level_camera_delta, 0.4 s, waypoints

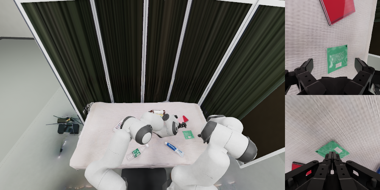R 577 1073 508, -38 88 27, -58 0 -82, 1. L 416 1083 582, 63 78 9, 77 -63 11, 85. Camera 1163, 1 72 70, 100 -2 0

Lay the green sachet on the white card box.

R489522509500498500499 L500500500500500500500
